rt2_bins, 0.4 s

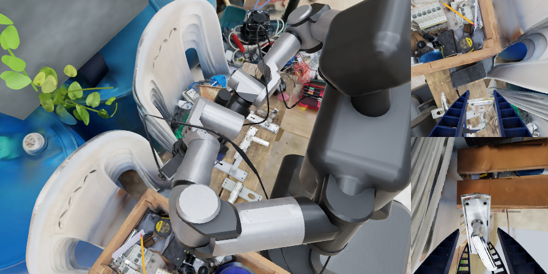R 354 128 252, 32 84 -44, -94 34 -3, 61. L 369 172 284, 25 31 -92, 91 -39 11, 38. Camera 196 433 1295, 14 -36 -92, -94 -35 0

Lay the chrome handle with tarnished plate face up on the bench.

0 130 133 125 128 128 128 101 128 128 128 128 128 128 255
